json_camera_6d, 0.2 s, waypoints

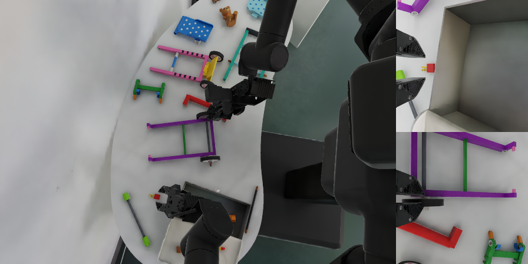R 46 -68 941, -48 25 84, -9 -97 24, 12. L -123 223 884, -49 12 86, -19 95 -24, 33. Camera 963, 0 -24 -97
{"right": {"position": [0.046, -0.068, 0.941], "rotation": [-0.872, -0.039, -0.488, -0.089, -0.967, 0.237], "gripper": 0.012}, "left": {"position": [-0.123, 0.223, 0.884], "rotation": [0.849, 0.284, 0.445, -0.194, 0.952, -0.237], "gripper": 0.033}}

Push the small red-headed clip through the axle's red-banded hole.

{"right": {"position": [0.046, -0.068, 0.941], "rotation": [-0.872, -0.039, -0.489, -0.090, -0.967, 0.237], "gripper": 0.000}, "left": {"position": [-0.132, 0.224, 0.895], "rotation": [0.850, 0.278, 0.447, -0.187, 0.953, -0.238], "gripper": 0.033}}
